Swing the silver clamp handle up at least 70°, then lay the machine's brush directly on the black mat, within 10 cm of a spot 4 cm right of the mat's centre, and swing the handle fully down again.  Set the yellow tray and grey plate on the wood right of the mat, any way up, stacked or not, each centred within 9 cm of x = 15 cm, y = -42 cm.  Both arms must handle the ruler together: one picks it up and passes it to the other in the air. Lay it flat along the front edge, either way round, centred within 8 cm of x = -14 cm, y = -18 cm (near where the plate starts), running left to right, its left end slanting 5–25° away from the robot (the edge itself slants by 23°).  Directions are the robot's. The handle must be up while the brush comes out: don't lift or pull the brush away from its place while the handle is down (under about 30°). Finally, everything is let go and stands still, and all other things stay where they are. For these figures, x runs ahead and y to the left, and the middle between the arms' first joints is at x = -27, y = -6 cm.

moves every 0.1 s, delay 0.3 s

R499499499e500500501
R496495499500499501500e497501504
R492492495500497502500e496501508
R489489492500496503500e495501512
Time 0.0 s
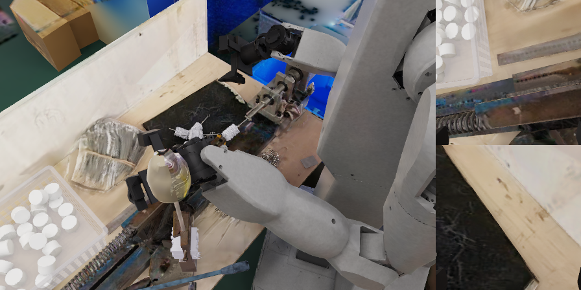C555 R500691455425562522498465594089e642682414 L462673340446582518573536558089e581688314

R486485489500495504500e494502516
R483481488500495505500e492502520
R481479485500493505500e490502523
R481478482500492505500e490501526
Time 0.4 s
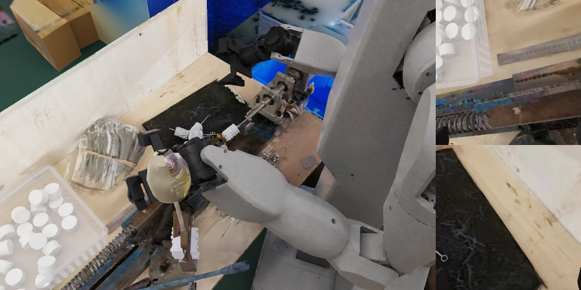C555 R499691451424562518494466594089e642682417 L462673340446582518573536558089e581688314

R481477480499491506500e489501528
R481476477499491506500e489500531
R483476476500490505500e488499533
R485476473500489505500e487497535
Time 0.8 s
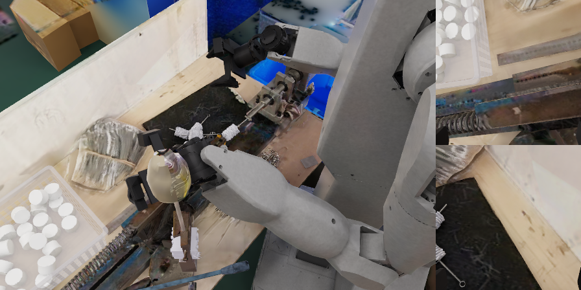C555 R492685443419558508487468594089e640682424 L462673340446582518573536558089e581688314

R487476473499489505500e487496537
R489479472499489504500e486494538
R491480472500489504500e485492539
R494482473500489503500e486491540
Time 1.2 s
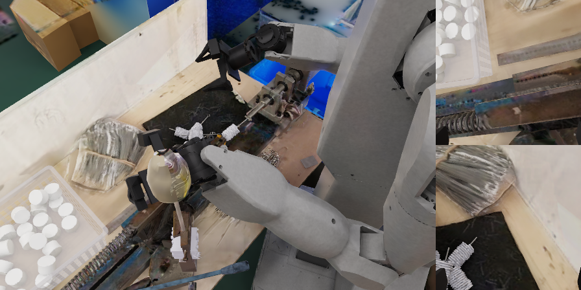C555 R486678431415552495476470592089e636682436 L462673340446582518573536558089e581688314

R498485473499488502500e486488541
R501487475499489501500e486486541
R503490477500489501500e486485541
R506492479500489500500e487483540
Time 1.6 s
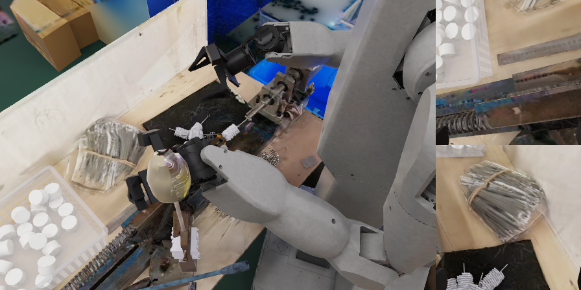C555 R485672417416549479462472588089e632679450 L462673340446582518573536558089e581688314

R508495482500490498500e487481540
R510497485500491497500e488479539
R512499488500492497500e489478538
R513502491501493497500e491476537
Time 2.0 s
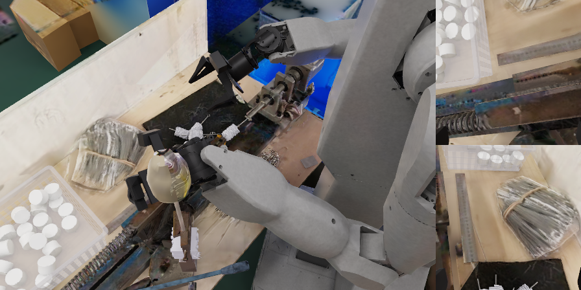C555 R488671405421549464448476582089e627673464 L462673340446582518573536558089e581688314

R515504494501493496500e491475535
R515504497501494495500e492474533
R515505501501495495500e493474531
R515506503501496495500e494473530
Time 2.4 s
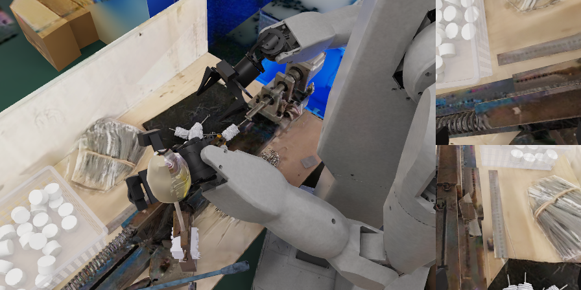C555 R494673398429554454437482576089e624665478 L462673340446582518573536558089e581688314

R516507505501497494500e496473528
R516506507502497494500e496474525
R514505510502498495500e497474523
R513505510501499495500e498475521
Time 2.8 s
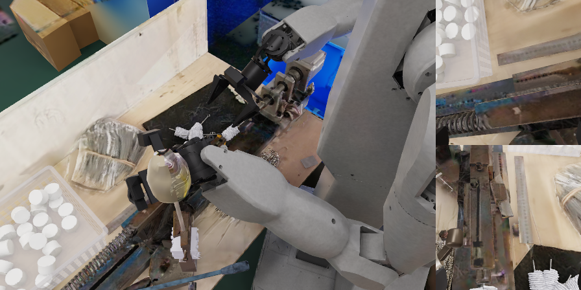C555 R503679396439560449430490571089e622655490 L462673340446582518573536558089e581688314

R513506511501499495500e499477519
R511504511502500496500e499479516
R510503511502500496500e499481514
R509502509501500496500e499483512
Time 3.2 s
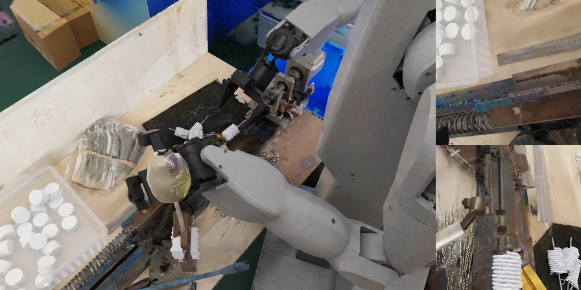C555 R510682398446566447428496569089e622646498 L462673340446582518573536558089e581688314

R506502509501500497500e500485510
R504500508501500498500e500488508
R502499507e500491506
R501498505e499493504
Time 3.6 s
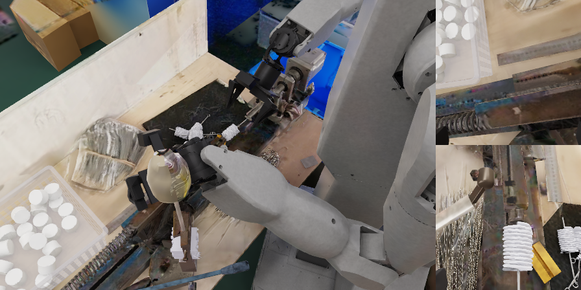C555 R515685401450569448428500569089e622640502 L462673340446582518573536558089e581688314

R500497502e499496503
R498496501
R497496501
R497496501
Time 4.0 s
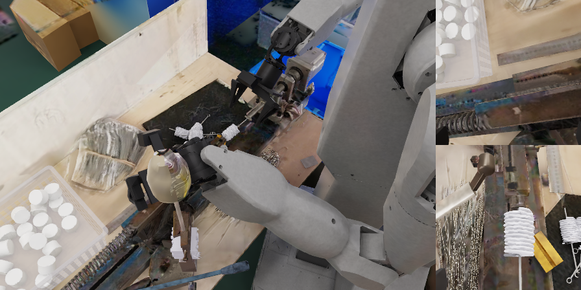C555 R516686402451571449428501570089e622637504 L462673340446582518573536558089e581688314

R498496501
R498497501
hold
hold
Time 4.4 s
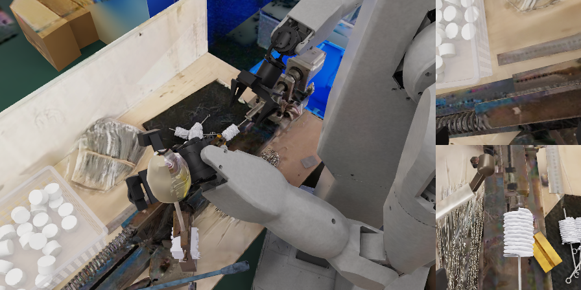C555 R516686402451571449428501570089e622637504 L462673340446582518573536558089e581688314

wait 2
Le500500499
L500500502500501501500e501500497
L501501504500503502500e503500494
L502502507501505502500e505500491
L504503508501506502500e506500486
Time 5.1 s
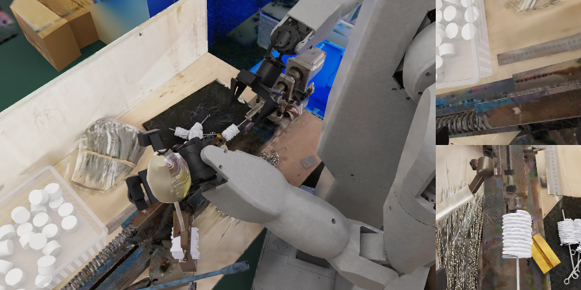C555 R516685403451570449428500569089e622637504 L462673340445582518573536558089e581688313

L504503510501507503500e507499483
L506503513501509504500e509499480
L508504514502510505500e510498478
L510503516503510505500e511497475
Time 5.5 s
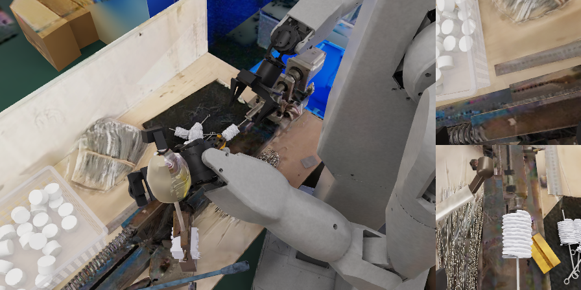C555 R516685403451570449428500569089e622637504 L462673343444579524576537554089e582688311

L512504518504510504500e511496473
L514503521505511505500e511496472
L516502522506511505500e512494470
L520503523508510504500e513493468
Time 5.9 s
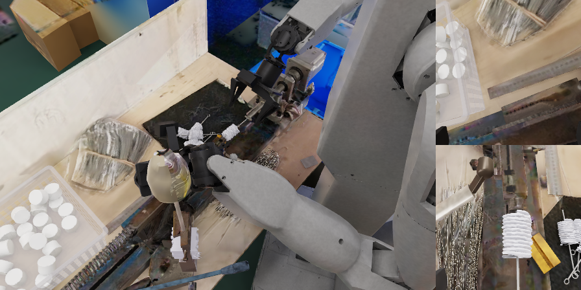C555 R516685403451570449428500569089e622637504 L465674351442574535579540545089e586687303

L522502523509510503500e513492467
L526502522510510502500e513490466
L527501522512508501500e512489465
L529500521513507499500e513487464
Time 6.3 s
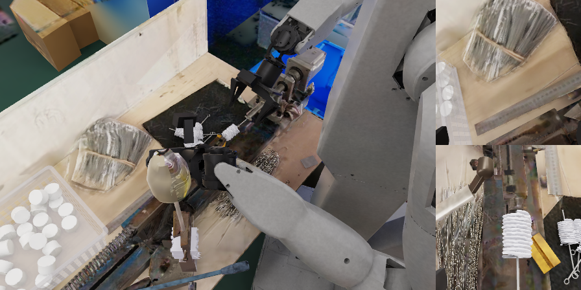C555 R516685403451570449428500569089e622637504 L472674362444563554583541538089e591684290

L532501519514506497500e512486465
L531499516515504496500e512484464
L532501513515502494500e512483464
L532502510514501492500e510482465
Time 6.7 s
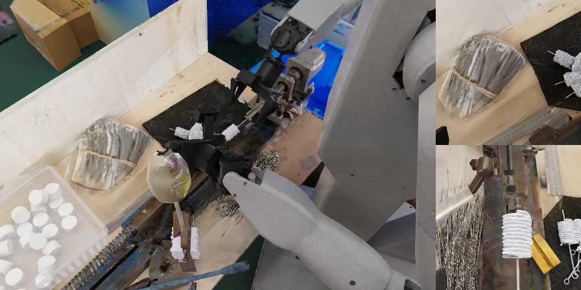C555 R516685403451570449428500569089e622637504 L481673371449551569586535537089e595680279

L531502507514499490500e509481466
L529503504514498489500e508480467
L528506500512496487500e507479467
L526509497511495485500e506478469
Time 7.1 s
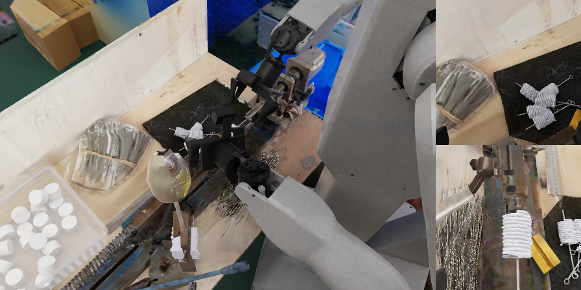C555 R516685403451570449428500569089e622637504 L492671377454538580589518543089e600674266

L526510495510494484500e505478470
L524513493508493484500e504478472
L524516491506492483500e503478474
L522519489504492482500e502479475
